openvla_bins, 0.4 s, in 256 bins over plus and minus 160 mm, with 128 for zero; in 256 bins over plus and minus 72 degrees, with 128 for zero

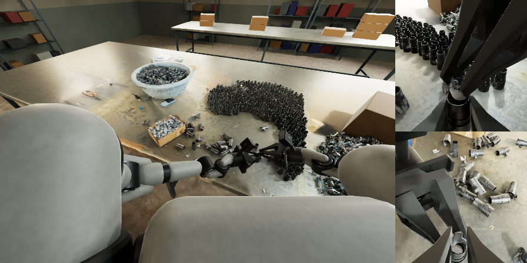R 268 88 577, -80 1 61, 42 -71 56, 14. L 260 111 601, 96 -6 28, 25 67 -70, 19. Base. Camera 610, 0 -70 -71

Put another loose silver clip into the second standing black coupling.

125 128 128 128 128 128 0 128 128 128 128 128 128 0 128 128 128
